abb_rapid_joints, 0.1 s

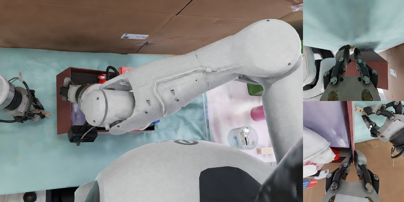R joints 6 -96 -38 -100 -74 -37 43, 299 109 165, 35 24 -91, 1 97 26, 3. L joints 36 -39 9 -83 -97 37 -14, 255 183 47, -17 -57 -80, 96 -29 0, 9. Camera 127 209 972, 15 -38 -91, -7 -92 37
T_ROB_R: MoveAbsJ [6.2,-96.0,-37.7,-100.2,-73.7,-36.5,43.3], vmax, fine, tool0;
T_ROB_R: g_MoveTo 2.8;
T_ROB_L: MoveAbsJ [35.8,-38.5,8.8,-82.7,-97.3,37.0,-13.7], vmax, fine, tool0;
T_ROB_L: g_MoveTo 9.1;

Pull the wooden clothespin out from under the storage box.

T_ROB_R: g_MoveTo 0.0;
T_ROB_L: MoveAbsJ [33.9,-35.4,9.0,-82.4,-95.1,38.6,-17.9], vmax, fine, tool0;
T_ROB_L: g_MoveTo 0.0;
